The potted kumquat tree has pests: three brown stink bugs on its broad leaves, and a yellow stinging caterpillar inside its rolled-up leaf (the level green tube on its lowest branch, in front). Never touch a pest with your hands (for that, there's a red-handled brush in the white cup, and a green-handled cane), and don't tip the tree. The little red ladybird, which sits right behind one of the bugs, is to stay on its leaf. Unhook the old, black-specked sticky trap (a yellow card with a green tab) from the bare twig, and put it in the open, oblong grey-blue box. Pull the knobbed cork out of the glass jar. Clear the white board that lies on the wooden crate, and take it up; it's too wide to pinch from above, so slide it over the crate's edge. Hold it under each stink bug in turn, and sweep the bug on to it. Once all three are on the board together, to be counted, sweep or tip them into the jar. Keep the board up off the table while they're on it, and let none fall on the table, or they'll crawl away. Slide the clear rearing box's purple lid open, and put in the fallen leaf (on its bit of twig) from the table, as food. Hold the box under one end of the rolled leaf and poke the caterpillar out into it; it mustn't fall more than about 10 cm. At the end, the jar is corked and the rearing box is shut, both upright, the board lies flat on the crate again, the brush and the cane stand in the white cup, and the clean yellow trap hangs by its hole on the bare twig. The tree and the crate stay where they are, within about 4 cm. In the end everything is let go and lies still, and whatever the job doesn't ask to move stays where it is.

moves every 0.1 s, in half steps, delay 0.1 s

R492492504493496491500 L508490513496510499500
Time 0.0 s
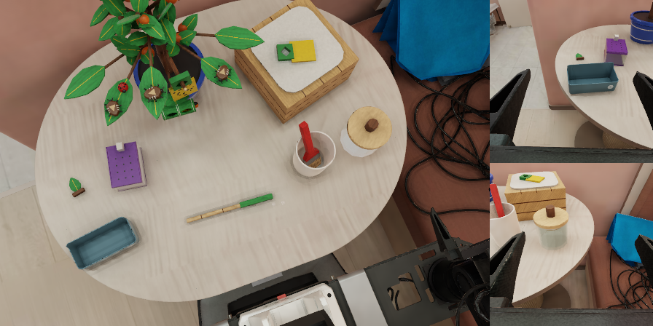C577 R588684275467507594594500534101 L434684220465509593594501535101

R485486507483492481500 L512482526491518497500
R468472523467482469489 L526462563482532498485
R455466537455476459489 L539450593477542500485
R438466554450466456486 L528460599476530502481
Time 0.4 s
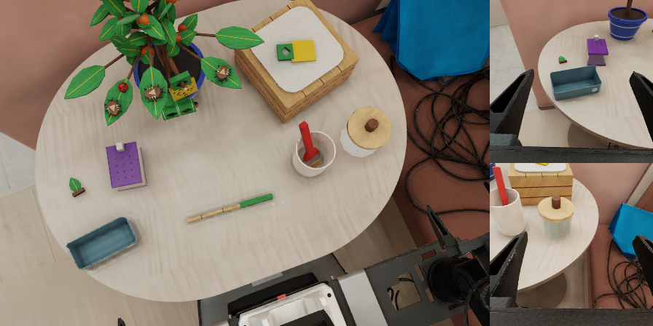C577 R582679278459531586588489546091 L440677230485518597599503514087

R462486542467482473491 L522478574486514503488
R467490552468486476500 L554476592487524506494
R437490564461464471491 L571472617490522511489
R417482596456458469491 L568472631492508516489
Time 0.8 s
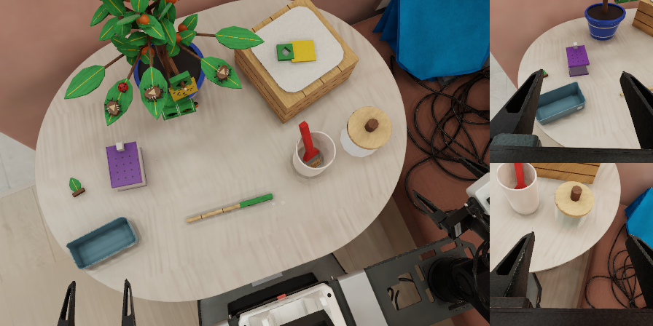C577 R572674288452558566574485566080 L446670249493525597600509505071

R417502608456458476487 L581478625498502516485
R412512611460456481491 L586476622503494514489
R415524614466460488488 L597478615511486510485
R412528615472460496491 L603478611517480506489
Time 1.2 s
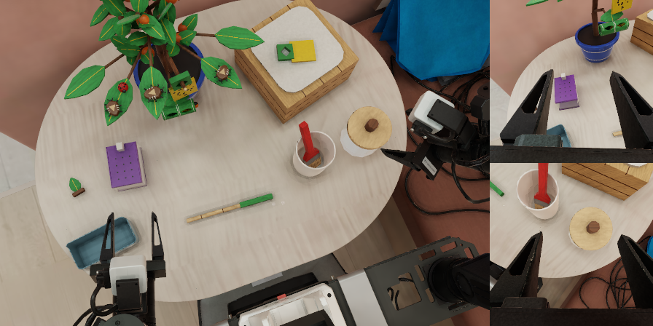C577 R555674308446577533548496588064 L460663272484520597598518512051

R413536611480460503488 L610488601522476499494
R413542611485462505491 L609490592528468493500
R414548609492464512493 L591502573524472487500
R414550609498462518500 L571510557521478484500
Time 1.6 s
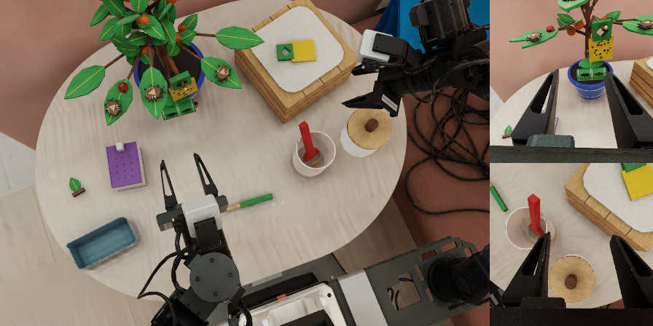C577 R538679328435575509521507597051 L479660290465505593593511535045

R420554599505464521500 L532508554515482486500
R422554593511468523500 L511508559510488489500
R445544565508476518500 L489508554504492495500
R461534543508484513500 L481506546
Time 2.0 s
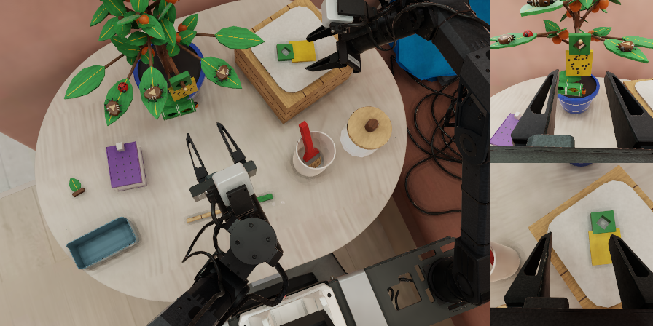C577 R524686346423563497498502600050 L482660300457500590590501543045

R479518518504492506500 L487506525
R492506506 L495506509
R494498498 L501506503
R495498496 L502506501
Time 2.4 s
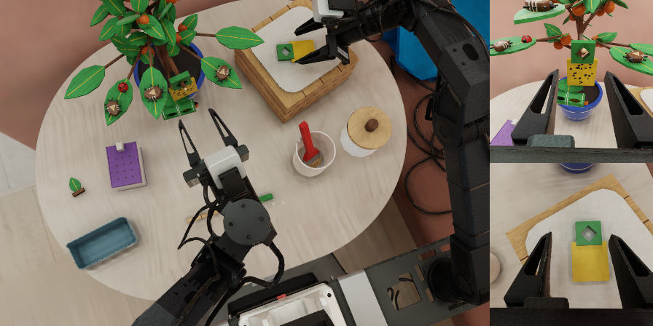C577 R522688348421561496495501600050 L480660304456500590590500544045

R497500497 L502506501
R497500497 L502508501
L502506501
L502504501
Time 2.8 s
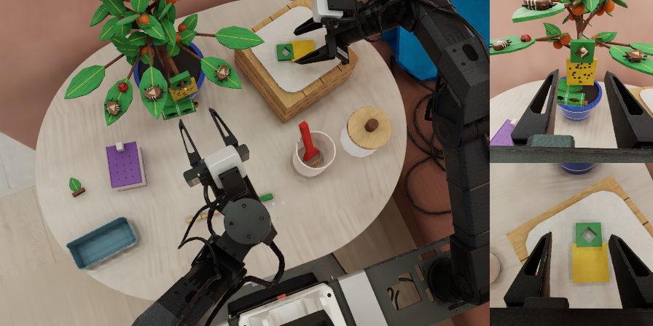C577 R522689348421561495495501600050 L480661304456500590590500544045

hold
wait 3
R489514502 L493500513
R478530507 L488502528
R472544507500498500500 L475502551
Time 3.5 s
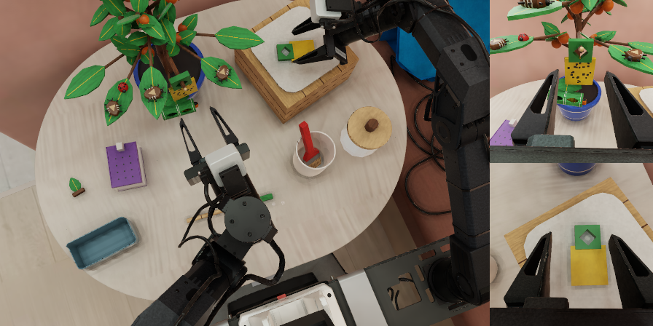C577 R520690349421561496494499600050 L480661306456500590590500544045

R471552509 L468502567
R478548509 L468500559
R482542508 L474500544
R492524506 L482498534
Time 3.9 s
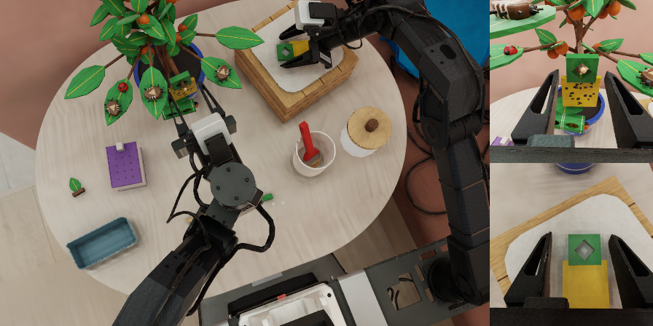C577 R515698350421561495493499600050 L475662317456500590590500544045

R497512501 L484498528
R499506502500500500466 L489498517501500498472
R497506501500500500466 L495498509501500498472
R497504501500500500479 L499498504502500501485
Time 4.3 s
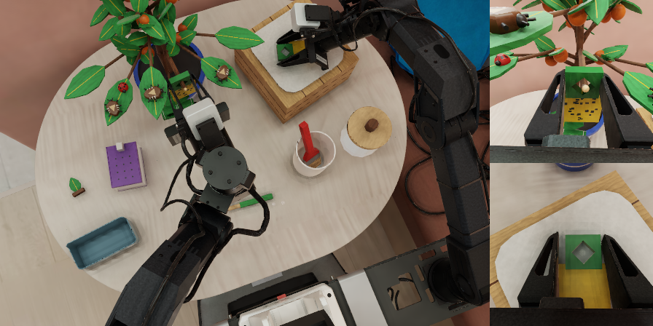C577 R514699350421561495493499600032 L473662320456501590590500544031

R499504502500500500485 L497498501502500501486
R500502500500500500485 L497500501500500500486
R500504500498502499485 L497498501500500500486
hold
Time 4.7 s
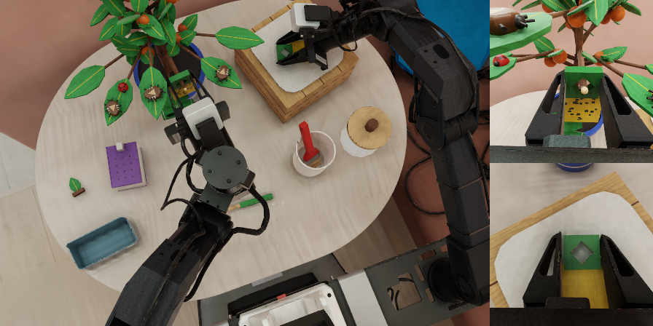C577 R514699350421561495493499600032 L473662321456500590590499544031

hold
hold
R504488495 L500492500
R508476490 L501484498
R513458471 L504484495
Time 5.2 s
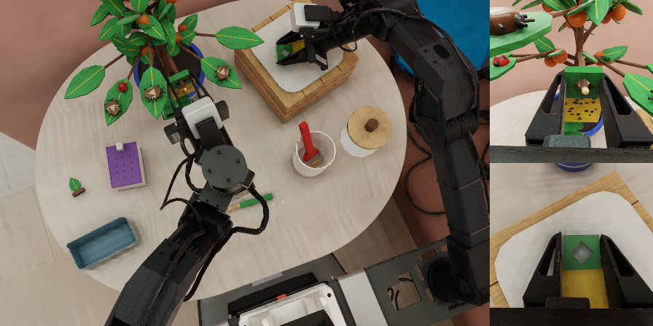C577 R515699350421561495494500600032 L473662321456501590590500544031

R516442455 L506482489
R516436427502502501490 L508484484
R515436405 L511486481
R512440379502502501490 L512490479
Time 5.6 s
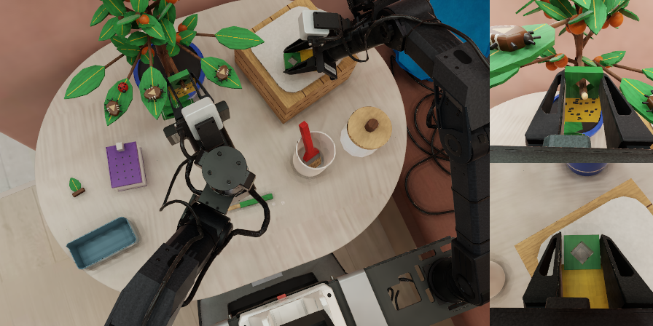C577 R518690337422562495495501600032 L473659319456500590590499544031

R512442371504504499490 L513492477
R508454360 L516494474
R504464357504502501490 L517494470
R499488361 L518494466
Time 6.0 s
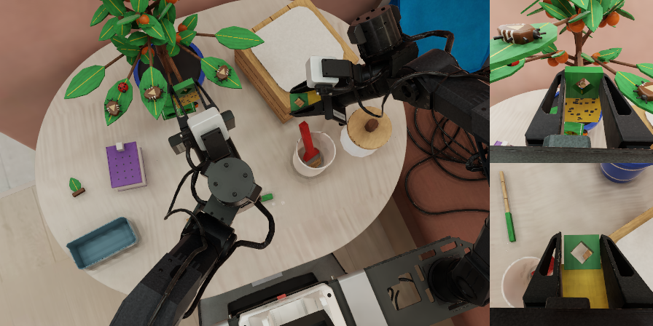C577 R519684312423564499499500600032 L476658315456500590590499544031

R494504368502498501490 L520496462
R488528379 L518504462492504512490
R481546387500498500490 L516512461482508521490
R475568393 L499528472466514537490
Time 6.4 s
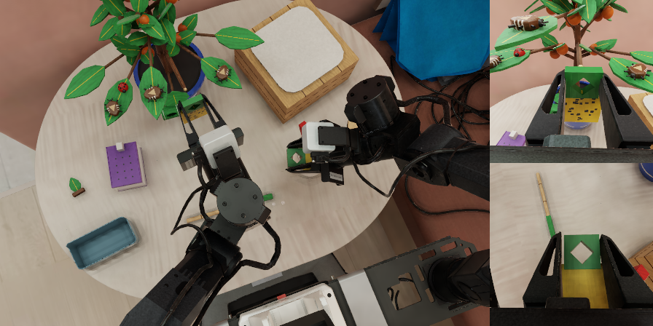C577 R516689289423564501500499600032 L479660308458503591591509541031

R471584398499496497490 L488540481454520551490
R468602410499494496490 L469552485442526560490
R467616420498494495490 L454560486435532562490
R472612437496496494490 L438564478433540557490
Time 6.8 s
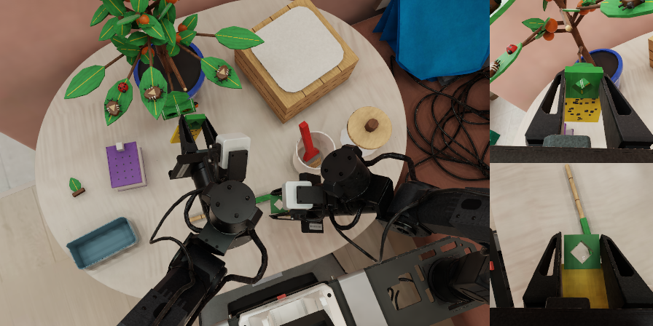C577 R508706273423564501499498600032 L475671305472525593581558509031

R478604450496496494490 L430566471431544552490
R487578472 L414566454429550538490
R495560483 L408564444429554526490
R499542496 L397552427437548505490
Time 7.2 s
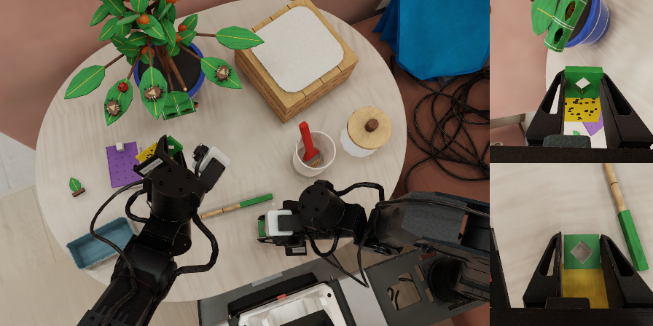C577 R505721266424565499498499600032 L462686296494565575551567446031

R499536497 L398548417440544489490
R501524498499500497514 L400544407448532473490
R503510499499500497513 L405542404453518460490
R501500498500500500509 L416544408459506454490
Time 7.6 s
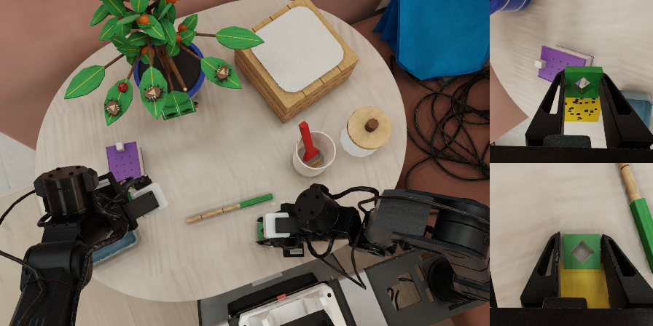C577 R505726266425566498498500600042 L444695277527586543537532413031

L429548415462496452490
L450550433471490462490
L466550452480488472490
L485556471489494483490
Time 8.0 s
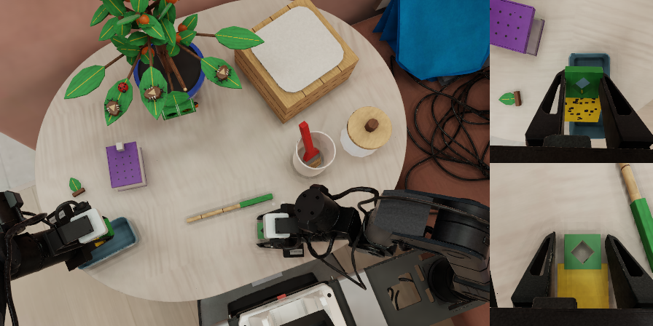C577 R505726266425566499498500600043 L434705264549582529544505411031

L493562483493496491490
L497568486490498499490
L499564485488500498490
L502530494496500499514
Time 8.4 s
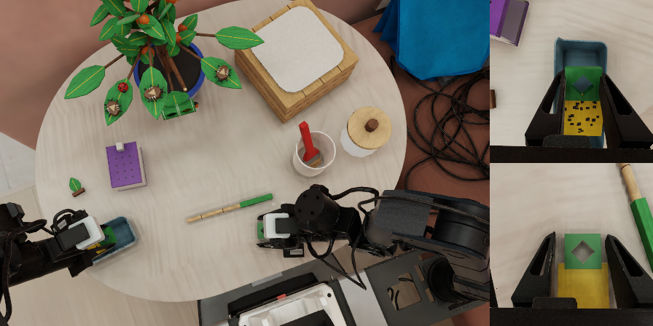C577 R505726266425566499498500600043 L433715262553581527546499411031

L501510498500500500507
hold
hold
hold
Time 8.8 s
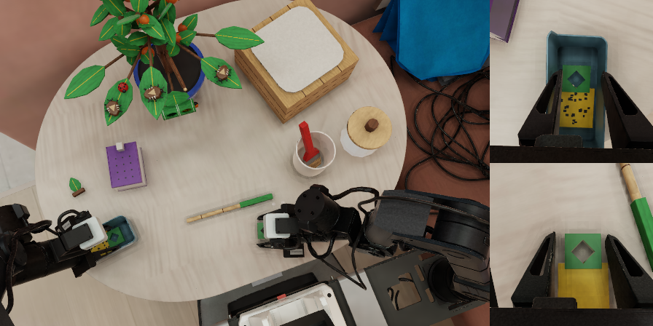C577 R505726266425566499498500600043 L433717262553581526546499411038

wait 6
R502484501 L500482500
R506470502 L500466500
R511452506 L499444504495490507500
R515442512501502503500 L498432506491480514500
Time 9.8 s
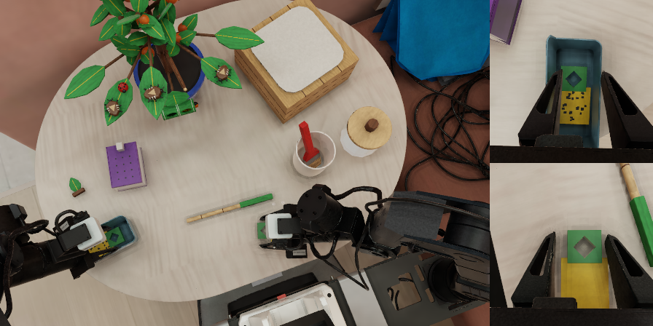C577 R507722265426567498497501600043 L433712261551582526549497413038

R534442525502508501500 L502450518494466521513
R549448537503514499500 L506478530495452526513
R577454551501522496500 L515498546503440522519
R602458560500528494500 L523504561511432517513
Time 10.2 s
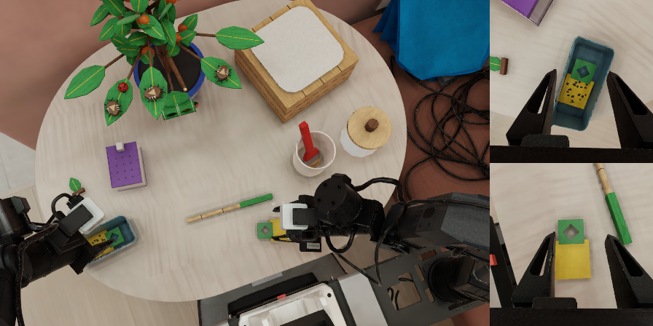C577 R516713271427569504506500600043 L432705268526590536578503438056

R615460565499536491500 L530506570521428506519
R618458568499542491500 L536504577530426498513
R612454572499546491500 L535502568538428490508
R606450578497550490500 L535498562541432485500
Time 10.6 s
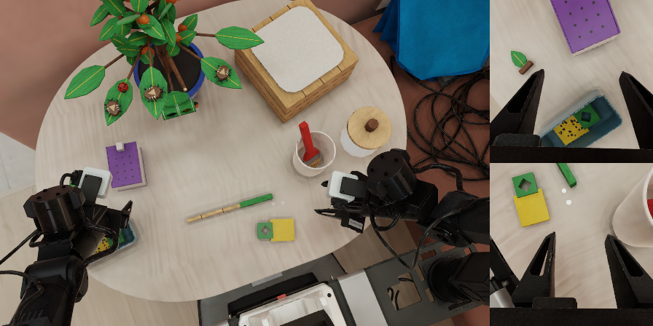C577 R540707283437575520532502595043 L436705283497579561599509494075

R587440590497552490500 L525500537528454487500
R577434600498552489500 L518504521519476490500
R559432602497546490500 L507504509508488494500
R549436600497542490500 L504506501
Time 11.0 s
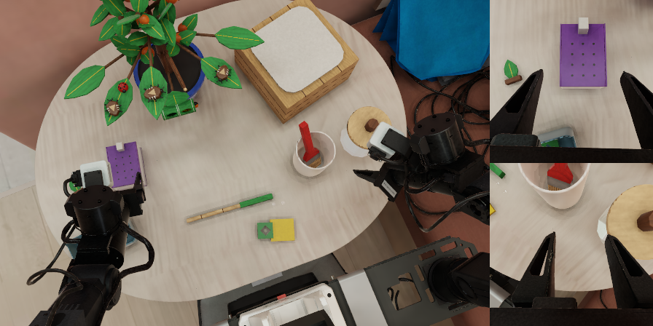C577 R555695301453581536562501578043 L439704289486569571598500519076

R532456577496530492500 L504506499
R520474552497518497500 L503504499
R510492525497508497500 L503504499
R505500510 L504504499
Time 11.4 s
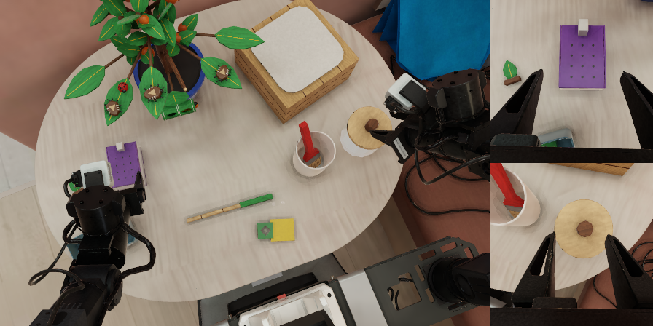C577 R559689312461583541573500569043 L439704289487569571598500519076

R501502503 L503504499
hold
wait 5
R499512504 L501512504
R495524507 L499526508
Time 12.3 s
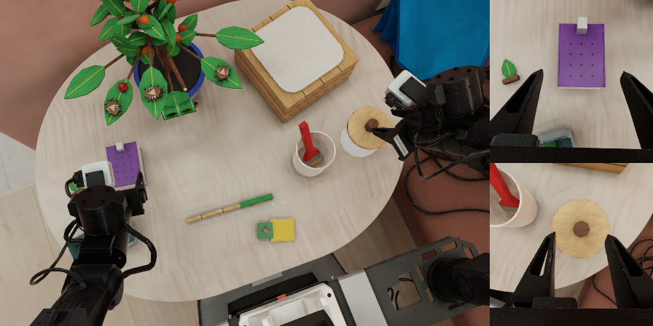C577 R559689312462583541573499568043 L439705289487569571598500519076

R492546512 L496550516502498501500
R489562513500502500500 L495564520
R490560509 L496560516
R492550504 L496548511
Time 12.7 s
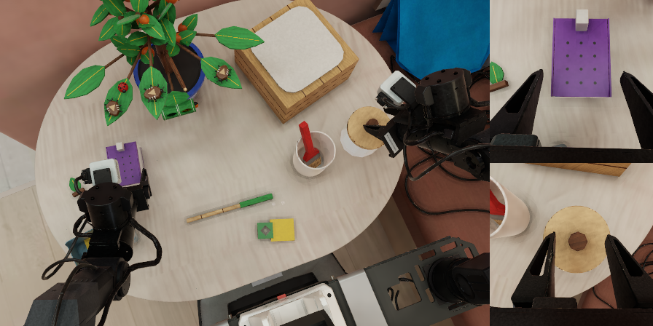C577 R558698315462582542574499567043 L440716292486569571598500519076

R492536504 L496532511
R495530502 L497524509
R496518501500498500465 L496516505500500500470
R498510499500498500465 L497508503500500500470
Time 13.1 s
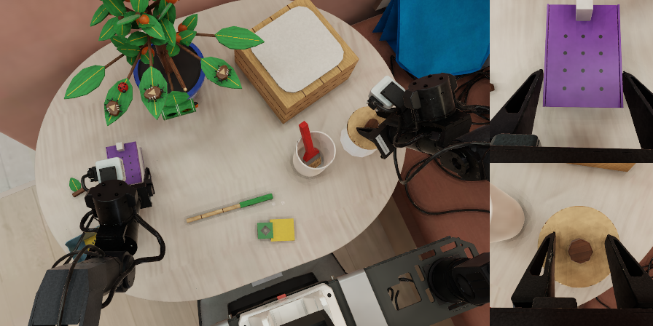C577 R557704316463583542574499567030 L439721294486569571598500519064

R498504499499500502478 L497500503502500501483
R498502499500500500487 L497500503502500501487
R498502499500500500488 L497500501500500500487
R498502499500498500488 L497500501500500500487
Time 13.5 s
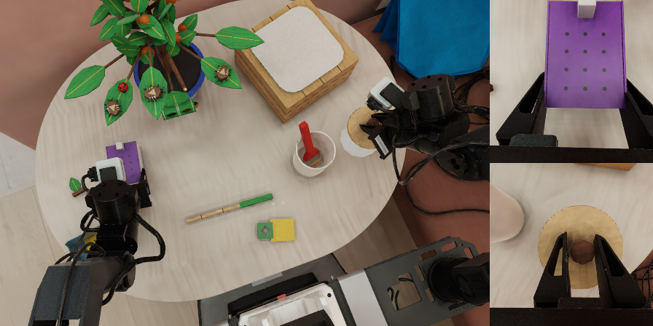C577 R557704316462582542574499567021 L439721294486569571598500520060

hold
R497498501 L497486501
R496492505 L497472501
R494488504 L508460496500504500490
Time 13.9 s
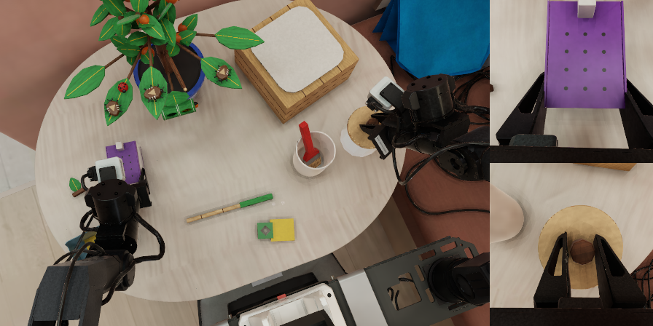C577 R557704316463583542574499567021 L439720293486570570598500520060

R494484504 L517448500504510499490
R496472505 L535446498506526500490
R497464503 L550452492506540500490
R497456503 L563472484506556500490
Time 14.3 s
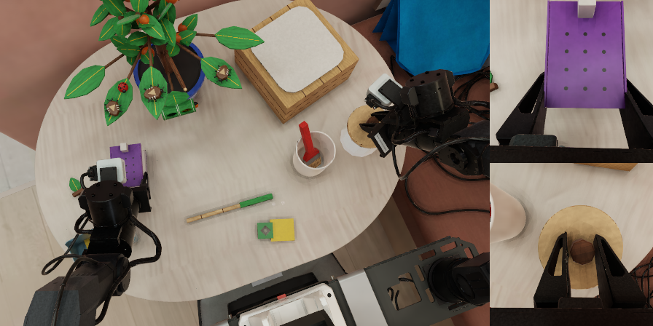C577 R556701317463584541574500568021 L444714291498571571600500503060

R498454499 L569486478504566499490
R497456484 L563506478503556499490
R496458471504496501490 L554514481503544499490
R492466444504492501490 L538522488503528499490
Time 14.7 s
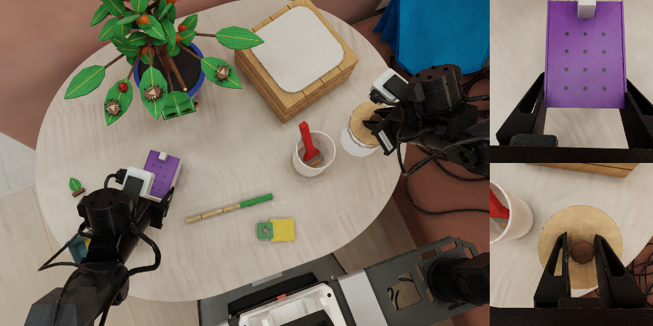C577 R556694314462584540573500568021 L457714287527570566593500462060

R490472426504492501490 L526528492502514501490
R489498418501490503490 L516526497502508501490
R488518421501490503490 L511524500
R485552424500490500490 L506510502
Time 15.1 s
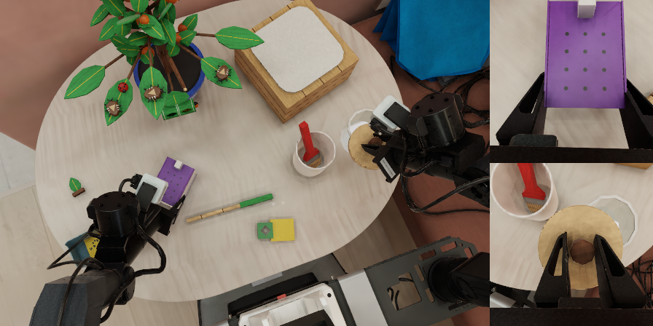C577 R553694300460583539570500572021 L460721286531570565590500457060

R483578424500490500490 L504500501
R487588436500492500490 L504498499
R490588450499492497490 L504498499
R494572470499494497490 L504498499
